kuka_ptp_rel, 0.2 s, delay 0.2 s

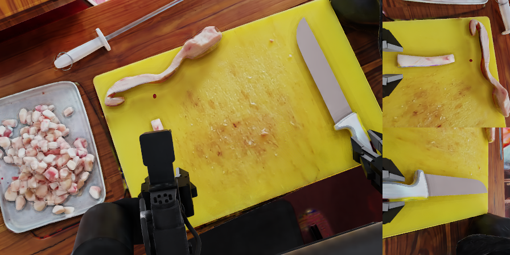R joints 68 -61 -1 -129 -49 -2 -30, 205 -317 46, 70 6 -71, 10 -100 1, 30. L joints 12 28 -33 -137 84 54 85, 231 73 79, 41 -5 -91, -11 -99 0, 34. Camera 163 45 836, 19 -5 -98, -25 -97 0

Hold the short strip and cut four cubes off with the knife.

R: PTP_REL {A1 -2.51, A2 -0.36, A3 2.13, A4 1.50, A5 12.18, A6 -0.04, A7 -0.39}
R: GRIP(0.0)
L: GRIP(34.7)
